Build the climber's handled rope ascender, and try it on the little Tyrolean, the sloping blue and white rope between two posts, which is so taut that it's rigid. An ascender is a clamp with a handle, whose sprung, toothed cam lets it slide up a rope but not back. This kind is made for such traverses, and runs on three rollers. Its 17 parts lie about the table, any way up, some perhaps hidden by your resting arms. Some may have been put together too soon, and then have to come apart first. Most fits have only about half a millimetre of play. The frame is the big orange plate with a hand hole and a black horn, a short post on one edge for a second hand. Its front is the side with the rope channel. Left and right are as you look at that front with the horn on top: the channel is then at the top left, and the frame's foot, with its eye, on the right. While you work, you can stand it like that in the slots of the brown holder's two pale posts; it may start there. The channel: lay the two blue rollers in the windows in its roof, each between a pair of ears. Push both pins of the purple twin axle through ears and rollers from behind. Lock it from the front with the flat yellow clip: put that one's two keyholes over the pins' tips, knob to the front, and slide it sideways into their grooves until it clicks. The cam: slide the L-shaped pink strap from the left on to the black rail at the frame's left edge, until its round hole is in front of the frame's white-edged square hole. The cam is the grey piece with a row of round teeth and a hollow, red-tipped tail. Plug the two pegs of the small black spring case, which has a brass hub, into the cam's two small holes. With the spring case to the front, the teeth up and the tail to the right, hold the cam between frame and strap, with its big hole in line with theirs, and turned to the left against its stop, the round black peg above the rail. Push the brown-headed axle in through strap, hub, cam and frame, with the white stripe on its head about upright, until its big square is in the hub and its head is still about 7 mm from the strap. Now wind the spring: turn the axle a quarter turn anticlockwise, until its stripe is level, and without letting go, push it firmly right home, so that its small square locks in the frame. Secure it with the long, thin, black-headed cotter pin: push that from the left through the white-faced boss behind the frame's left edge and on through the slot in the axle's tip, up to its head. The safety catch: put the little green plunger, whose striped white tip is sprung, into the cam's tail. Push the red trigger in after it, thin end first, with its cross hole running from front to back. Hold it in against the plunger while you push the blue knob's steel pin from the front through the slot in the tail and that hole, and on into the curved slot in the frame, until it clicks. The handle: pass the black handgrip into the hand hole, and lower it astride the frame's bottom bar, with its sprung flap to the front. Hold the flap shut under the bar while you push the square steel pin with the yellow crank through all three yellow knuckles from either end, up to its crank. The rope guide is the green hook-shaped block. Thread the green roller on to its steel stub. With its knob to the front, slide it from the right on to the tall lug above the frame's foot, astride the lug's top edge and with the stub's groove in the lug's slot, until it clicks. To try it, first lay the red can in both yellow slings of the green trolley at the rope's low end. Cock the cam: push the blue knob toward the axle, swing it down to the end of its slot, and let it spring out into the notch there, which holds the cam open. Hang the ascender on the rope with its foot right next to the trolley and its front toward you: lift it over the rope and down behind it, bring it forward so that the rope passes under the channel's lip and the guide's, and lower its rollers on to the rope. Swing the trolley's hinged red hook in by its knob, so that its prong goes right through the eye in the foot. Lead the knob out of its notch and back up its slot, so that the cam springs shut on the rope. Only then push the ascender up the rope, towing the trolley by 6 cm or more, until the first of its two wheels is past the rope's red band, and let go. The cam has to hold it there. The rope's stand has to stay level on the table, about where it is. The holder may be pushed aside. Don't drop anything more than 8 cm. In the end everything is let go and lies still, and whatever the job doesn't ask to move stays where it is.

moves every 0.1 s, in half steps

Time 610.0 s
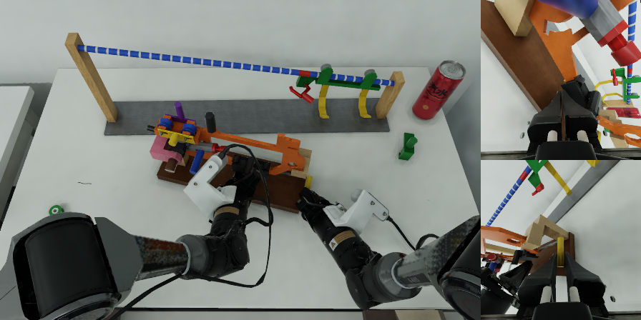C560 R529663325472544585569571486010 L493665336508552585561430537000

R496502502 L499496503
R497502504 L499496503
R496500505 L499496503
R495500503 L497496504
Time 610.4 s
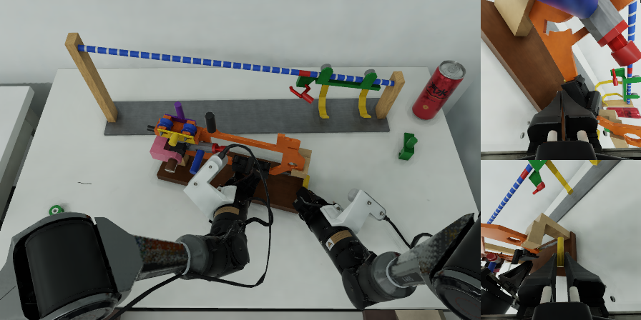C560 R528663325472544585569571487010 L493665336508552585561430537000

R495500503 L499496503
R496500502 L499496503
L499496503
L499496503
